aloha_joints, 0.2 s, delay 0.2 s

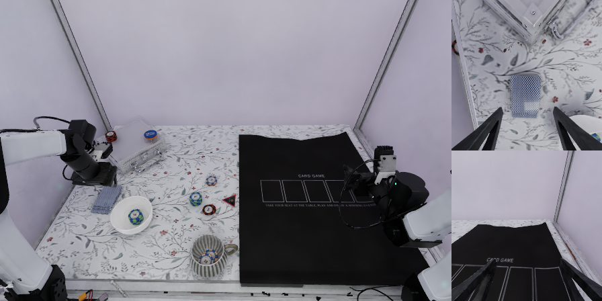R joints -3 91 13 71 -6 0, 378 -397 129, 99 7 -14, 6 -100 -2, 95. L joints 3 96 63 -40 1 6, 355 421 74, 27 1 -96, -4 -100 -2, 73. Camera -153 1 680, 74 3 -67, 2 -100 -2
[0.054, 1.676, 1.105, -0.707, 0.019, 0.104, 0.78, -0.046, 1.583, 0.234, 1.241, -0.107, 0.000, 1.00]

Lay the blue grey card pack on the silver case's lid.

[0.070, 1.626, 1.052, -0.722, 0.037, 0.134, 0.79, -0.046, 1.583, 0.234, 1.241, -0.107, 0.000, 1.00]
